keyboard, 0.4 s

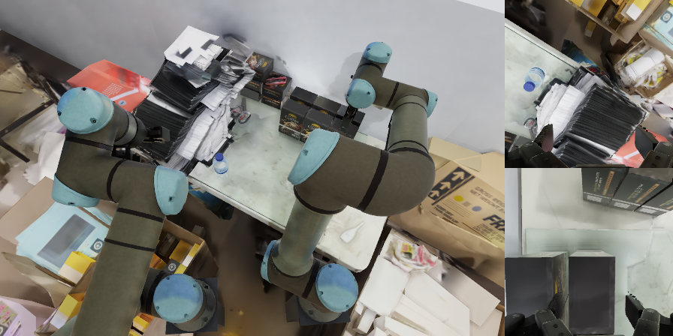R 356 853 698, 0 100 0, -50 -1 -87, 70. L -284 632 457, -4 89 45, -100 -2 -7, 87. Camera 1041, 0 86 51, 100 0 0

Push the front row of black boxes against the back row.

R> a2 f1 i1 e3 l1
